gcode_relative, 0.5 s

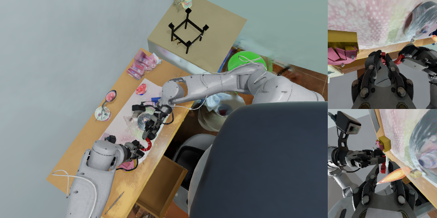R 329 -28 175, 14 93 -34, -29 -29 -91, 25. L 328 27 163, -31 -30 -90, 5 -95 30, 11. Camera 228 -7 972, 10 -22 -97, -90 -43 0

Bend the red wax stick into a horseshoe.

T1 G91 G1 X-3.1 Y-27.1 Z16.0 A-2.0 B-1.1 C-1.8 S26.2
T2 G91 G1 X0.3 Y3.4 Z5.4 A0.7 B-0.9 C-0.5 S0.0
